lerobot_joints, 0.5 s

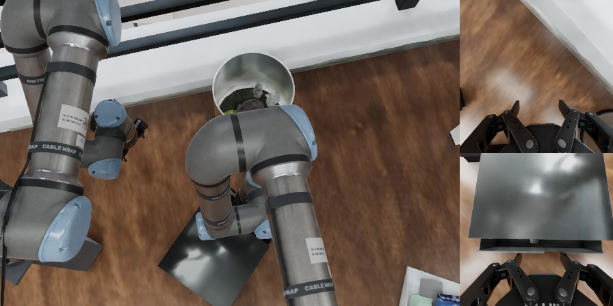R joints -50 -185 -99 4 100 -137, 345 -102 34, -25 3 -97, 8 100 1, 87. L joints -65 -180 -121 31 90 -61, 350 290 127, 0 -1 -100, 100 -9 0, 88. Camera 121 -185 1597, 24 13 -96, 49 -87 0
{"right_j1.pos": -50.4, "right_j2.pos": -185.0, "right_j3.pos": -99.0, "right_j4.pos": 3.5, "right_j5.pos": 100.4, "right_j6.pos": -137.0, "right_grip.pos": 99, "left_j1.pos": -65.5, "left_j2.pos": -179.6, "left_j3.pos": -121.3, "left_j4.pos": 30.7, "left_j5.pos": 89.8, "left_j6.pos": -60.8, "left_grip.pos": 100}

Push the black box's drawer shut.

{"right_j1.pos": -47.5, "right_j2.pos": -186.4, "right_j3.pos": -101.7, "right_j4.pos": 7.9, "right_j5.pos": 100.9, "right_j6.pos": -134.2, "right_grip.pos": 100, "left_j1.pos": -65.5, "left_j2.pos": -179.6, "left_j3.pos": -121.3, "left_j4.pos": 30.7, "left_j5.pos": 89.8, "left_j6.pos": -60.8, "left_grip.pos": 100}
